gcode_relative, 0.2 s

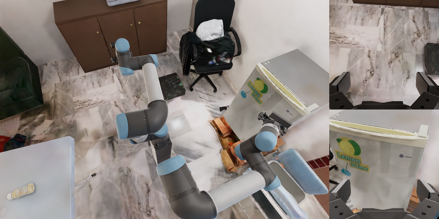R 551 -53 346, 80 32 -50, 37 -93 0, 85. L -61 766 299, -3 54 -84, 100 3 -2, 85. Camera -158 -186 1177, 20 45 -87, 91 -41 0

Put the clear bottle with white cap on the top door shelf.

T2 G91 G1 X-76.3 Y-3.7 Z-11.1 A2.2 B-0.2 C9.2 S85.0
